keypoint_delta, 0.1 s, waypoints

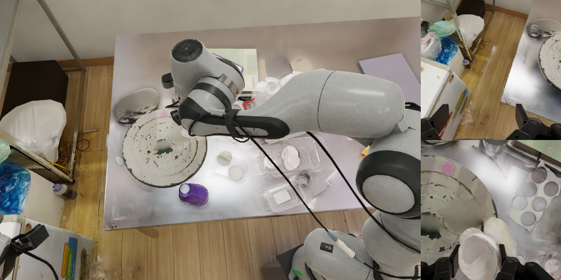R -50 863 447, 0 100 3, 92 -1 40, 52. L -417 685 68, -19 87 46, 91 -2 41, 90. Camera 1100, 0 92 40, 100 0 0

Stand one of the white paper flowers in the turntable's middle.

R410508487537499509462501478
